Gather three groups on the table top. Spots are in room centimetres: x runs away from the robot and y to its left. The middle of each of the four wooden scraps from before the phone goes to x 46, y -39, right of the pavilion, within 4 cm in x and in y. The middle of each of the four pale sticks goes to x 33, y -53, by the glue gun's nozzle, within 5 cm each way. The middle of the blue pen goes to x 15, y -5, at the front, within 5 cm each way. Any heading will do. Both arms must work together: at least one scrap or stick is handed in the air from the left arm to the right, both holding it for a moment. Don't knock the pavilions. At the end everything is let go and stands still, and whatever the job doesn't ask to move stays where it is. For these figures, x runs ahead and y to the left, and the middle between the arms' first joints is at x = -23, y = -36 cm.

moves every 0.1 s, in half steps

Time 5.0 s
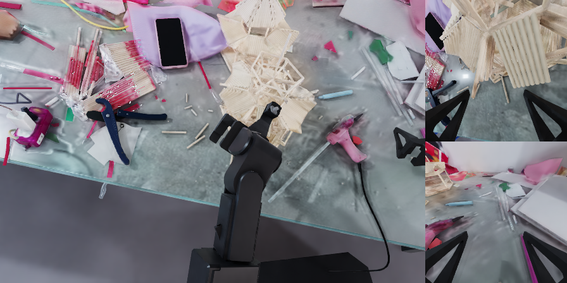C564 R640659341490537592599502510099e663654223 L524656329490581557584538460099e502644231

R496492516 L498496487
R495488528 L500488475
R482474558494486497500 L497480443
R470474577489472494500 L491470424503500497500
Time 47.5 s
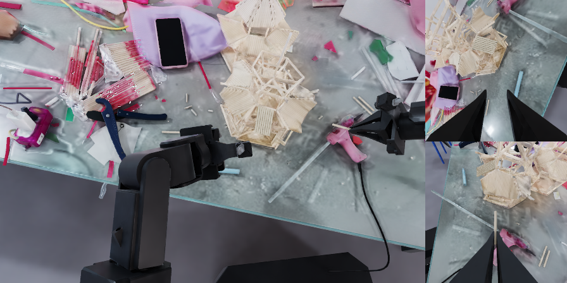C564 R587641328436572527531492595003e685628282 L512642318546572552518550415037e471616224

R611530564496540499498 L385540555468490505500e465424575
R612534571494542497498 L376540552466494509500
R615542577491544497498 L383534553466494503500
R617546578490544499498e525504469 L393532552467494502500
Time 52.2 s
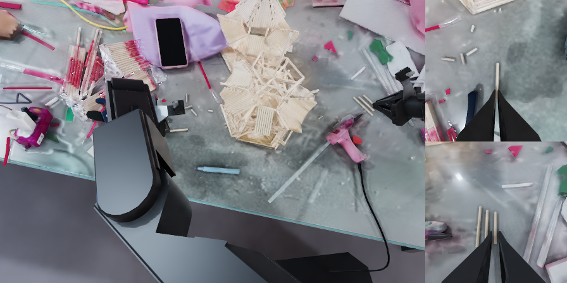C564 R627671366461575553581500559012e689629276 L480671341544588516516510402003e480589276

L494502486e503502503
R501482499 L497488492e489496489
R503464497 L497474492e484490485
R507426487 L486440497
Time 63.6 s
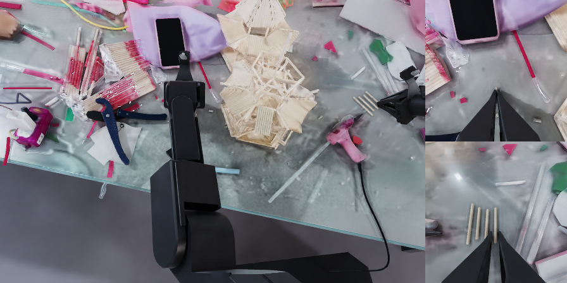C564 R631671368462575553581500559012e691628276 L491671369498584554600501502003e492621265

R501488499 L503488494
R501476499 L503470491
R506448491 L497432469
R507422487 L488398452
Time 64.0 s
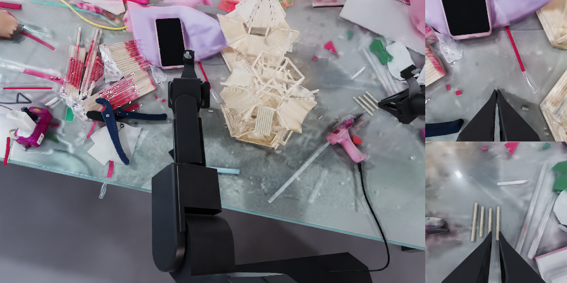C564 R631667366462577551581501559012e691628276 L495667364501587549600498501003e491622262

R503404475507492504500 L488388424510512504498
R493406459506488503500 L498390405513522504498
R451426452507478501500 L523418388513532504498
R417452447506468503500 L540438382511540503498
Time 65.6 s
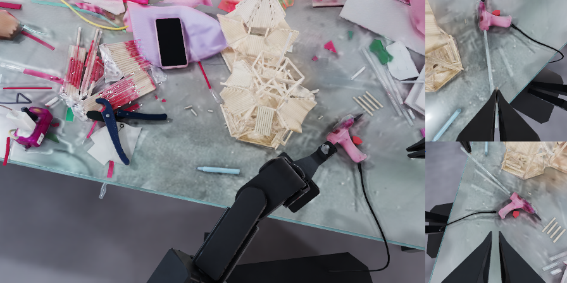C564 R620644315436577505508500600012e710616267 L558652300545585527555498416003e482628233

R521490459501488501500 L628500461507540501498
R517494472500494500500 L633504459504538499498
R510494482 L617524475503530497498
R506494489 L589548498503520500498e547516552
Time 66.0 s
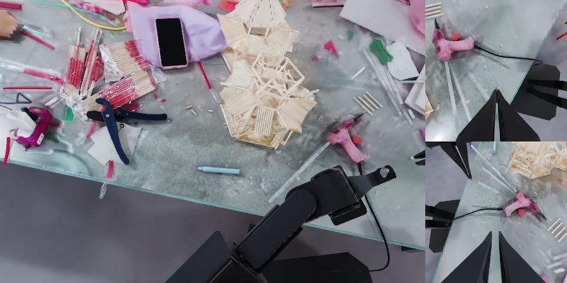C564 R622644312436577503504500600012e713614265 L584657293551584518533500405003e494635244

R504494490 L547566512499506501498e524504535
R504494490 L519566521
R504494490 L504550516
R503498494 L504540507
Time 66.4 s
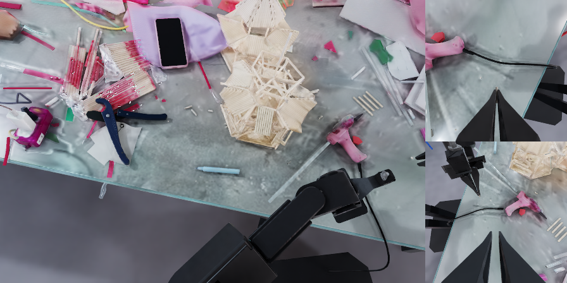C564 R623644311436577503504500600012e714613265 L589668296551584517531501405003e498636248

R500498497 L497526503
L496522499
L497514497
L497508494
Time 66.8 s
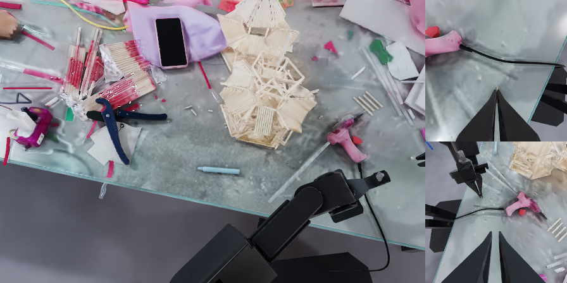C564 R623643311436577502504500600012e714613264 L589671297550585517531500405003e498636248

L499502496
L499500496
hold
hold
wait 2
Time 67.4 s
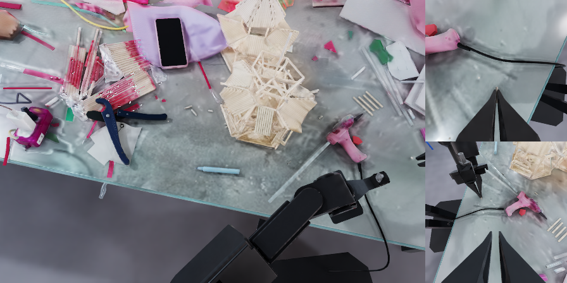C564 R623643311436577502504500600012e714613264 L589671296550585517531500405003e498637247

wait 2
L497500500500500500521
L497500500500500500521
L497500500500500500515
hold
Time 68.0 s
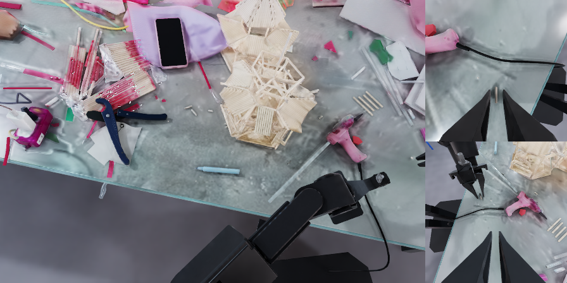C564 R623643311436577502504500600012e714613264 L589672296550585516531500405022e498637247

hold
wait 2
L499480501
L497460500
L482422499
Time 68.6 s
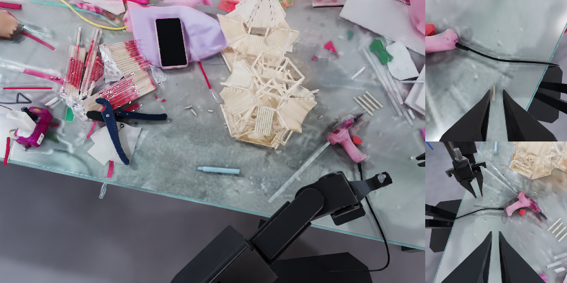C564 R623643311436577502504500600012e714613264 L589668294550585514531497405022e497636247

L463394500
L418402523510486498521
L389426536507474499521
L369458539503466500511e406426461
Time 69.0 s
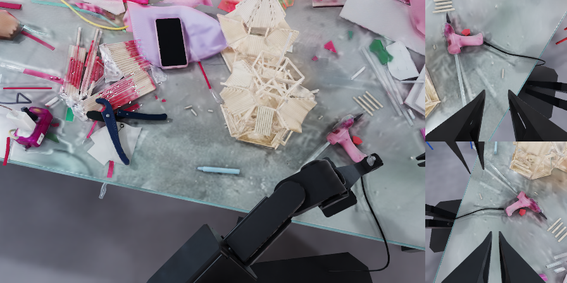C564 R623643311436577502504500600012e714613264 L573653298551584521543497410042e486628244

L369472542504464501500e415426456
L367478538500466503500
L372474542501464499500
L366486539499462501500
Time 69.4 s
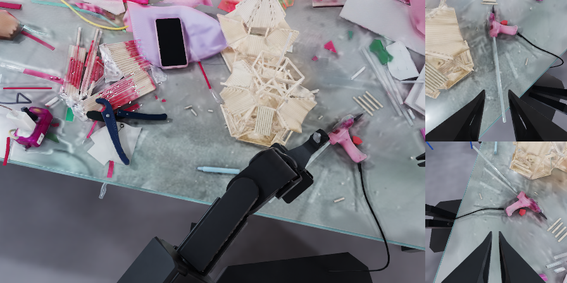C564 R623643311436577502504500600012e714613264 L549647306546582534563497422042e472615235

L360492542496460501500
R489504494500496500524 L358494551497458500500
R479508490500492500524 L358496554496454501500
R457516481501484499514 L368506563493446501500
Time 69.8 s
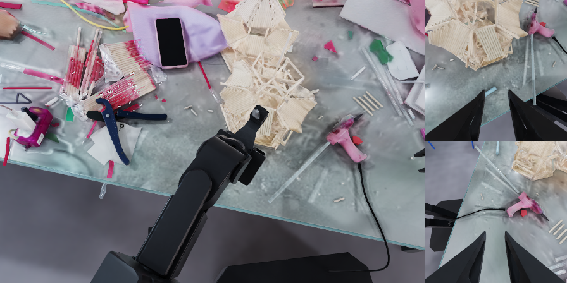C564 R621644309436577500500500600034e712614265 L523645316534583544583495445042e467608228

R436524474501478499500 L382510572493442501500
R418528470500472500500 L410516580492442500500
R411528474501470499500 L436516591494444500500e539550558
R414540477500474497500 L464518597493446496500e553556577
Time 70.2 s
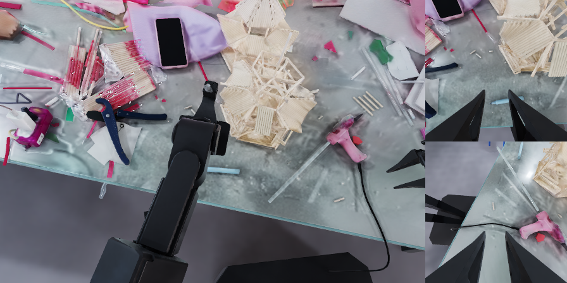C564 R608649302437577489482499598035e704621271 L506648328514586549598496479042e469611232

R416546477499476496500 L470528591490444493500
R432552481499484496500 L470540596493450496500
R442552491500490497500 L475556594490456496500
R459548493 L479568575490468496500
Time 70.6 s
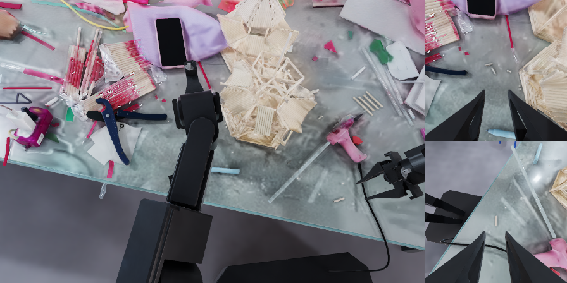C564 R594658298440578483469498595035e691628276 L500656348498588547598492519042e481620250

R466546495 L484564560494484497500
R477540492 L482552533494492500500
R483532492 L486538523494494500500
R490522499 L496516516
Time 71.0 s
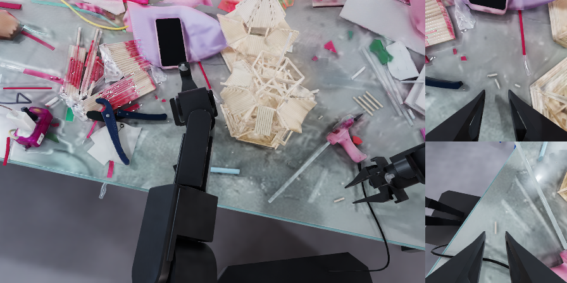C564 R590662297440578482469498595035e687631275 L497665353496589545597492524042e485621256

R494514500 L502502513
R496512499 L503496508
R496512499 L503496508
R496512499 L503496508
R496512499 L503496508
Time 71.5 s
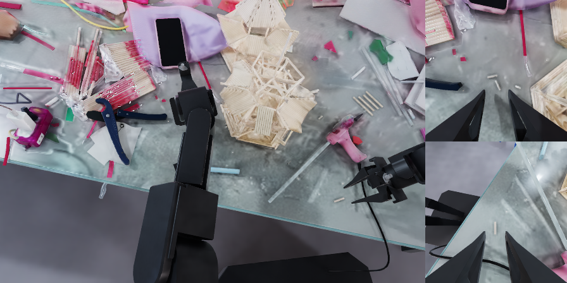C564 R590663297441579482469499595035e686632275 L497666354496590544597492525042e486621256

R496508499 L501496507
R497504500 L503500503
hold
hold
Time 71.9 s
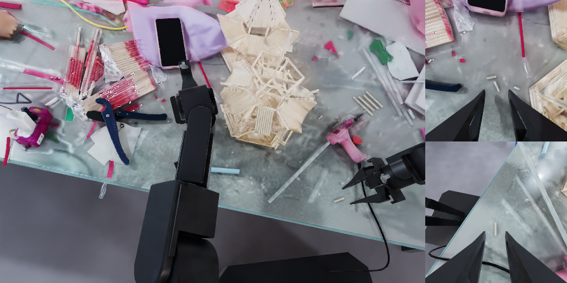C564 R590664297441579481469499595035e686632275 L497666355496589544597492525042e486621257

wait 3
R491512497 L500512506
R483524495 L502524510
R483524489 L501528507
R493522490 L499522504
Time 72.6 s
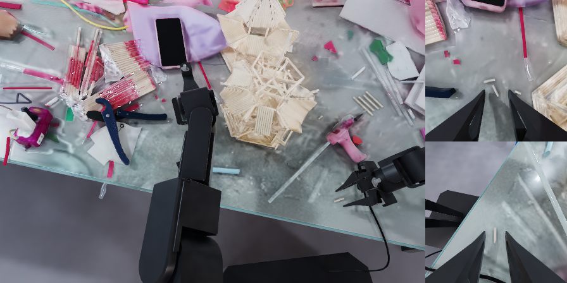C564 R587668296441579482469499595035e683634274 L498670356496589545597492524042e488622258

R501520499 L496516501
R501518499 L497514500
R500516500 L500512500
R500514500 L501514499
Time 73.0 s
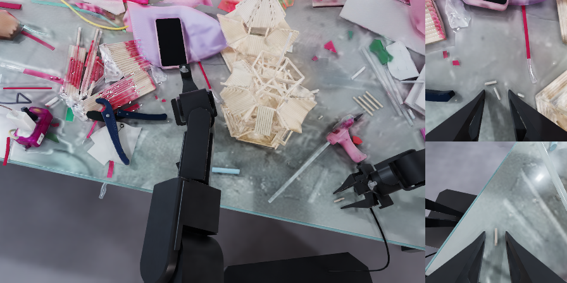C564 R587671295441579481468499595035e683635273 L497671357496589545597492524042e488622259

R500512500 L500514497
R501510499 L501514496
R501510499 L501514496
R501510499 L503514494
R501510499 L503514494
R501510499 L503514494
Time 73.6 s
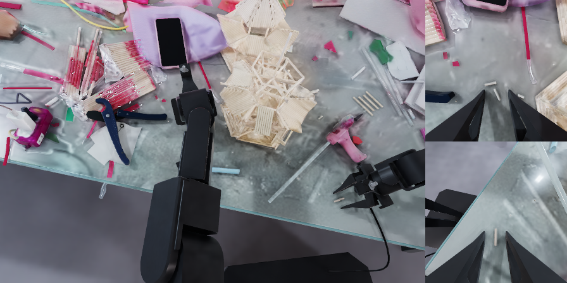C564 R587671296441578481468498595035e683635273 L497671357496589546597492524042e488622259

R501510499497502497465 L503514494499500499460
R501510499497502497465 L503514494499500499460
R500510503499502499479 L506510494497500497474
R504504504 L506508494499500499494
